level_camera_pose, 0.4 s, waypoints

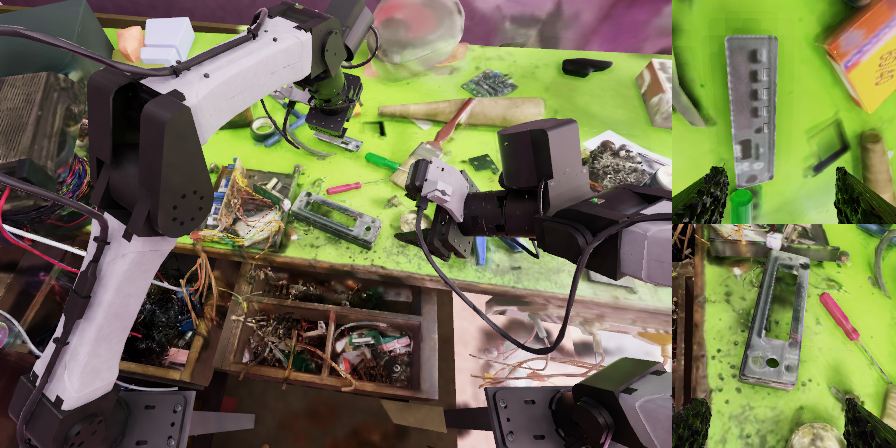R 109 430 262, -70 62 35, 30 -18 94, 67. L 11 464 494, 18 91 38, 36 -42 83, 54. Camera 536, 0 87 50, 100 0 0
R527608316430562535530482594067 L503616374518591538536458583054

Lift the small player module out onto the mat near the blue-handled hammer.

L503608374520588542535453581055
